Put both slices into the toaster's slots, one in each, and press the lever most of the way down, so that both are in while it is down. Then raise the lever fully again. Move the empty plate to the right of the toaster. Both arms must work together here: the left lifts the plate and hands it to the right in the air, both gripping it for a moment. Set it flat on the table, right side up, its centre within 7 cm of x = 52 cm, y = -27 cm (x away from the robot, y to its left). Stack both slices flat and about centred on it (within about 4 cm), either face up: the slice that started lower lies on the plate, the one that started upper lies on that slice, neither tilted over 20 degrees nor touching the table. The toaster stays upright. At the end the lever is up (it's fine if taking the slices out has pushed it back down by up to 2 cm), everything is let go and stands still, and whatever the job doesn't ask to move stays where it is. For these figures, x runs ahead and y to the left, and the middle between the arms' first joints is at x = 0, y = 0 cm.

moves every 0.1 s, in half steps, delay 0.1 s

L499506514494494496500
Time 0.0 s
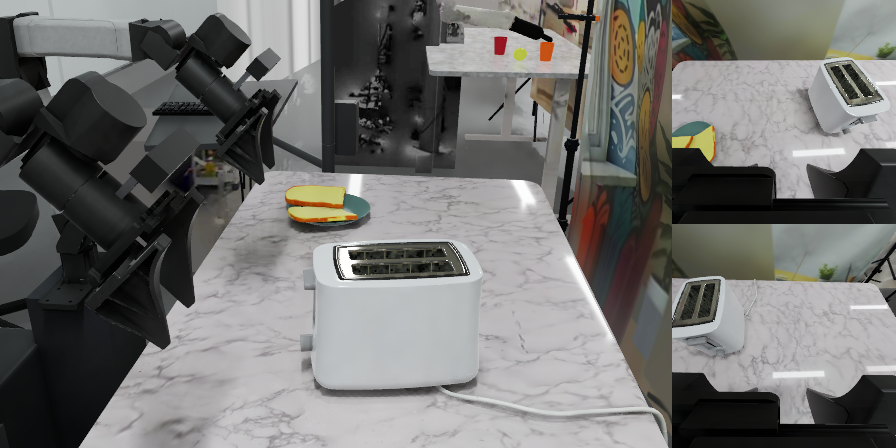C524 R462591393570571493491500400074 L474592503574567491489499401074

L500510528491486491500
L498520548483476487500
L495532562477468484500
L497536564471464482494
L501534560470464478494
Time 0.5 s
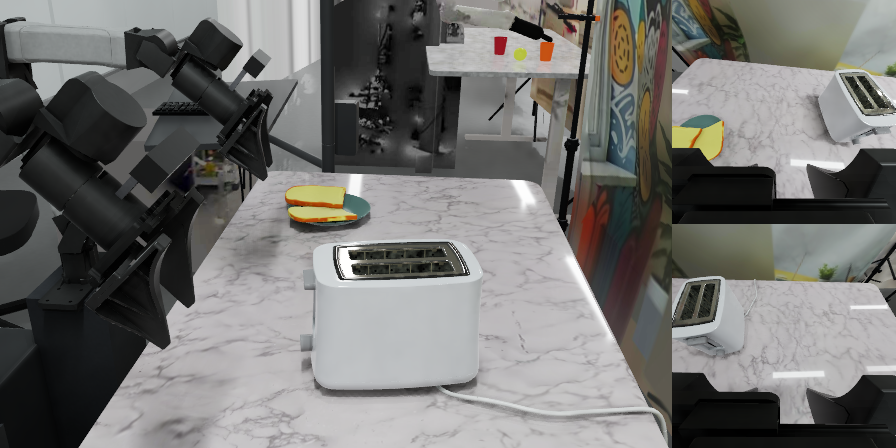C524 R462591393570571493491500400074 L473594511579561498502493400072

L506526555468466475495
L508522555468466473500
L508520555468466471495
L506522555470466472500
L506522555470466472500
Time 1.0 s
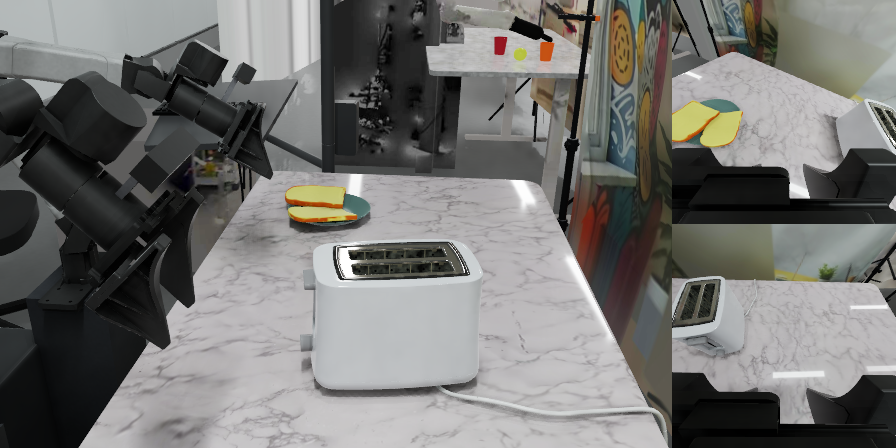C524 R462591393570571493491500400074 L473600525586549510526475407063

L506522555470466472500
L503520556470466472494
L501520556468464471495
L501520558470464470500
L501520558470464470500
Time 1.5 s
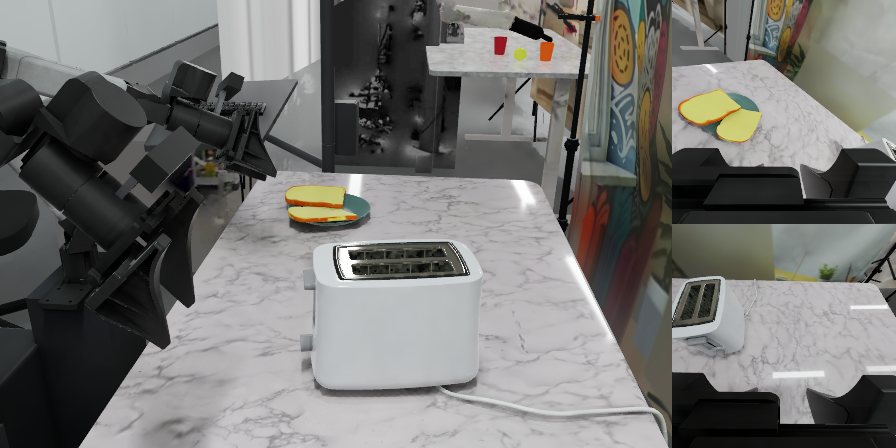C524 R462591393570571493491500400074 L473604539588539526543455421056

L499524560470464470494
L499528562470464472494
L499532562470464472500
L497534564470464472500
L497532568470462472495
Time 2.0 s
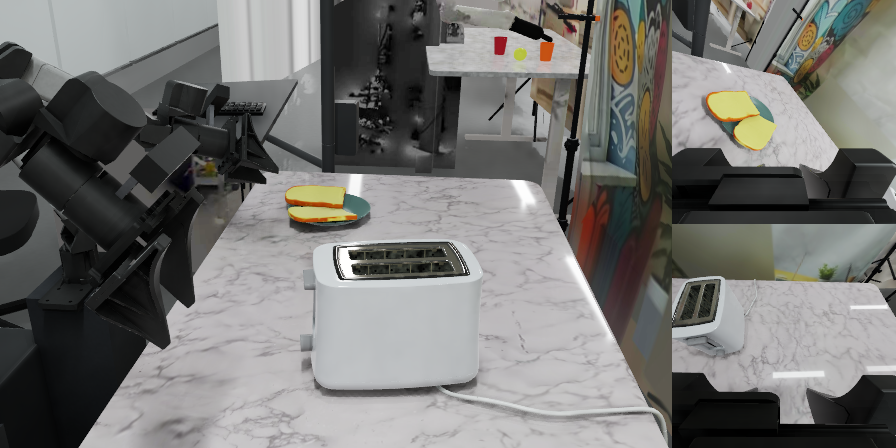C524 R462591393570571493491500400074 L473608552586530542550436442052

L494530572472460470495
L492530574472460470500
L490532575474458470500
L488532577474458470500
L488532577474458470500
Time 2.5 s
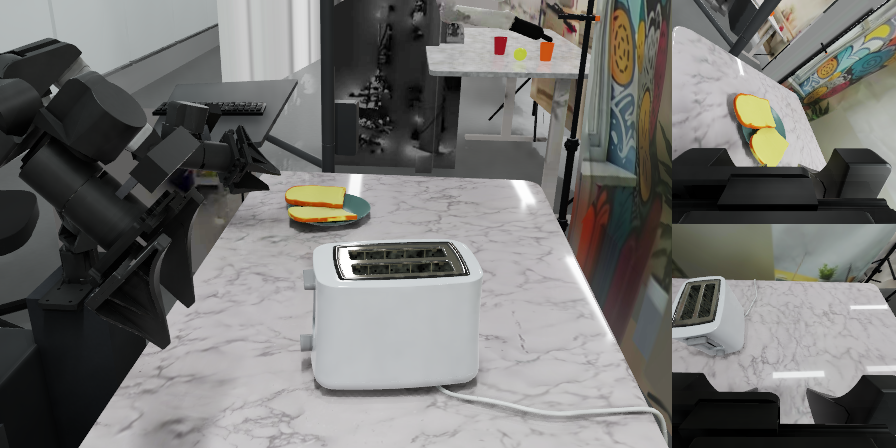C524 R462591393570571493491500400074 L472615566578526557551420467047

L486532579474456468500
L486534579474456468500
L486536579474456468500
L488534579475454466500
L494526580477454466500
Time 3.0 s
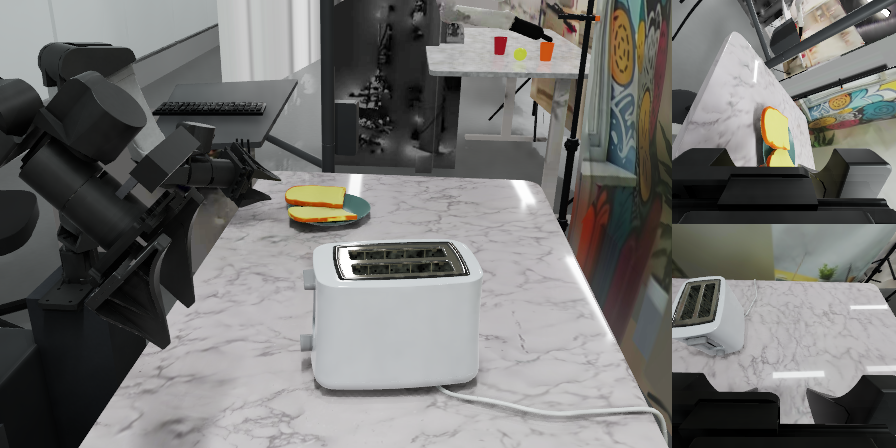C524 R462591393570571493491500400074 L471624581565527571544410494047

L496516576481458466500
L495504558488466471500
L492508548488468473500
L493514538486470477500
L495522534483472481500
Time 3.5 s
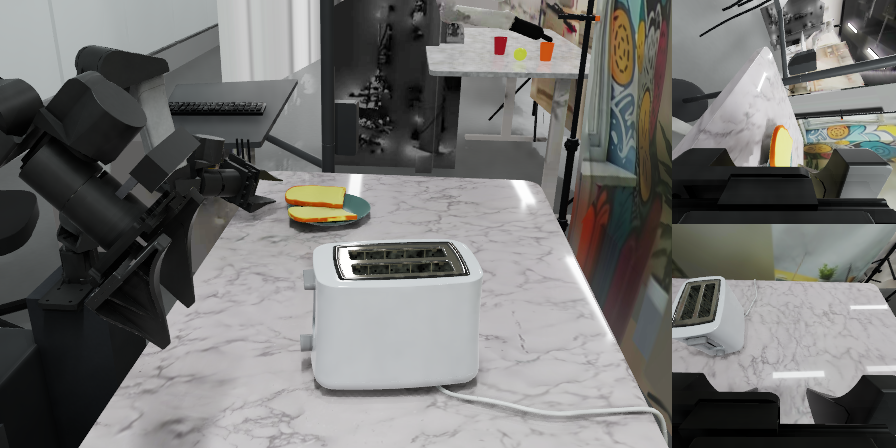C524 R462591393570571493491500400074 L471628592553525581528405511047

L496520526487478485500
L499520518491484489500
L501524510494490494500
L504526506494494496500
L506526504496496498500
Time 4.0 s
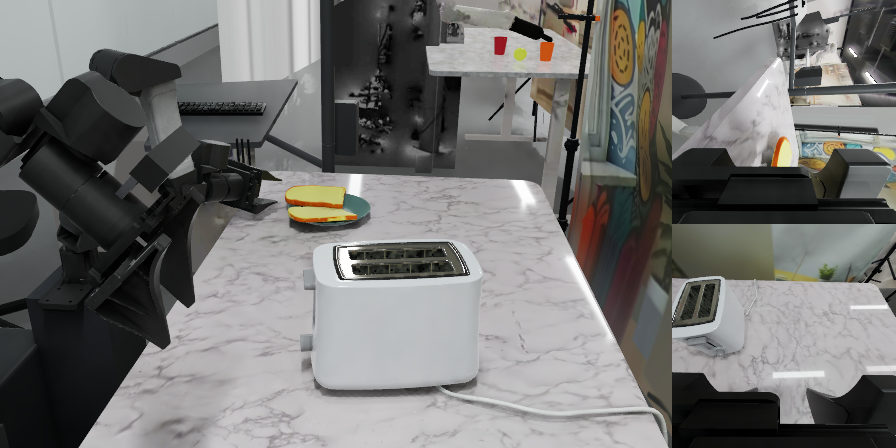C524 R462591393570571493491500400074 L471630598546526585519404519047

L506524504496496498500
L506520504
L504518500
L500516498
L500514496
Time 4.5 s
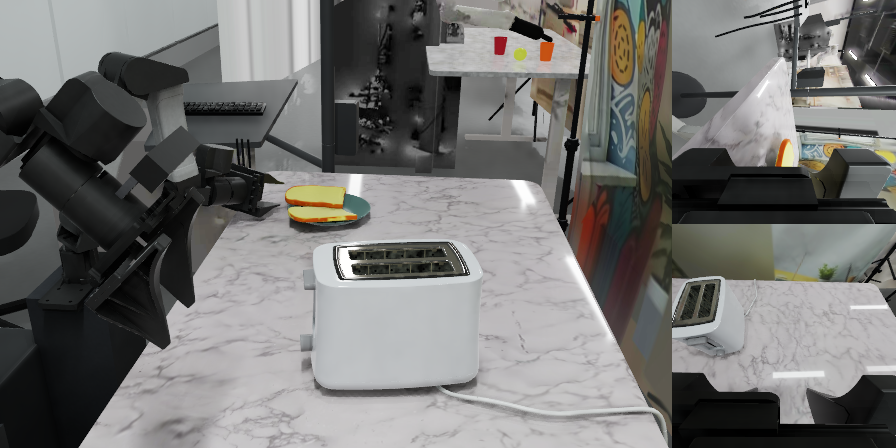C524 R462591393570571493491500400074 L472632599545526585518404520047

L500516496
L500516496
L498516496
L498508498
L498504500
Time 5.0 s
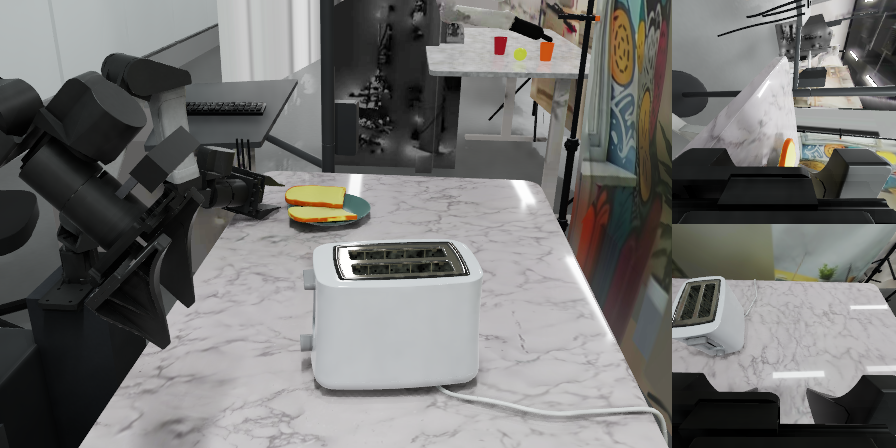C524 R462591393570571493491500400074 L472634599545527585518404521047

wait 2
L502502502500498500500
L505502508
L515502517502496500500
L522502524
L528502526
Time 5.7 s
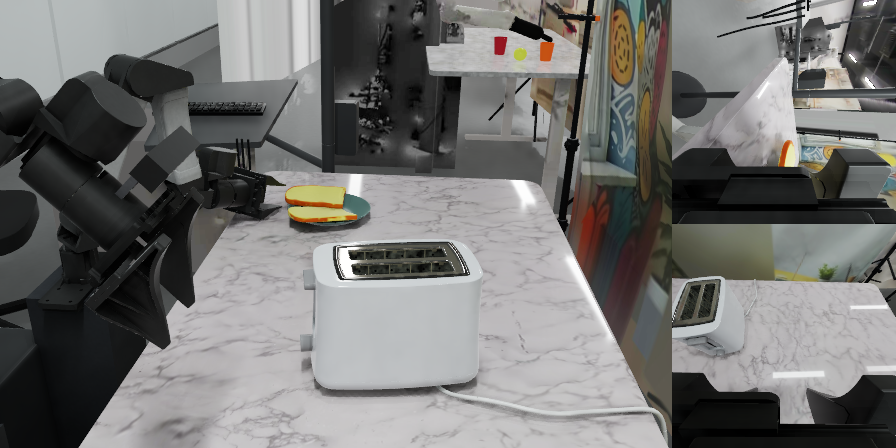C524 R462591393570571493491500400074 L473633600544525586516403520047

L528506524
L524512522496500506500
L520518520493500507500
L513522513493500507500
L509522509493500507500
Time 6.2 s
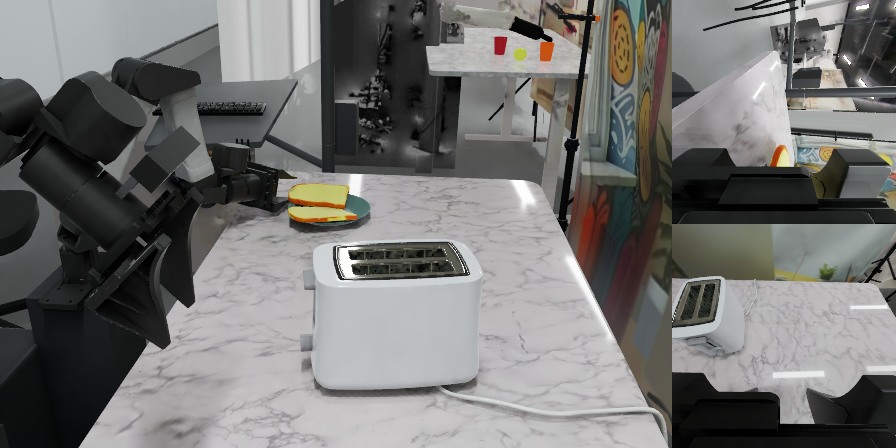C524 R462591393570571493491500400074 L479631606544523587514403518046

L504522502493500507500
L502520500494500506500
L500520498496500506484
L498524498496500506484
L498518498500500502486
